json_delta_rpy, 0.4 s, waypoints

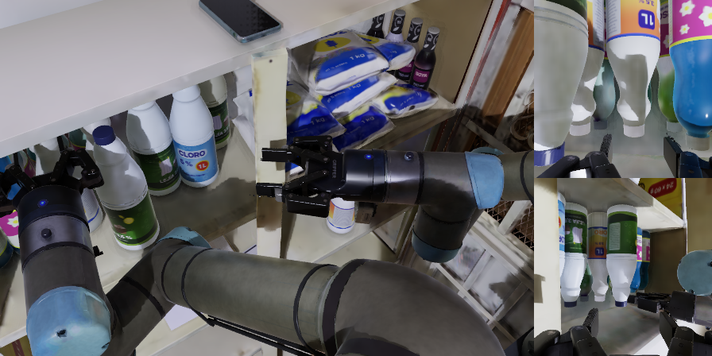R 419 194 207, 63 77 -7, -77 64 1, 65. L 593 459 244, 99 -13 -6, 13 99 0, 55. Camera 20 443 712, 57 -36 -74, -54 -84 0

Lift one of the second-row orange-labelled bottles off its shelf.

{"right": {"position": {"x": 0.1, "y": 0.0, "z": 0.0}, "rotation": {"roll": 0.0, "pitch": 0.0, "yaw": 0.2}}, "left": {"position": {"x": 71.4, "y": -11.6, "z": -2.0}, "rotation": {"roll": 0.0, "pitch": 0.0, "yaw": -0.5}, "grip": 0.64}}
